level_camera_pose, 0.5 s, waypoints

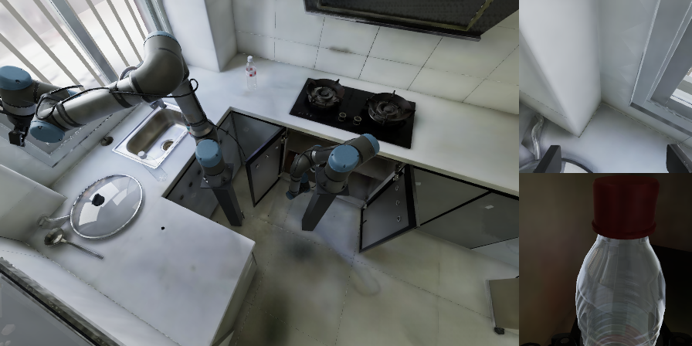R 297 1571 1077, 1 43 90, 100 0 -1, 56. L -949 597 546, -64 77 -7, -10 0 99, 88. Camera 1698, -3 86 51, 100 4 0
R574893519501543590600500499056 L263649386436577493490500599088

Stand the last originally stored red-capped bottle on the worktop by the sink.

R559890495451542576586506551016
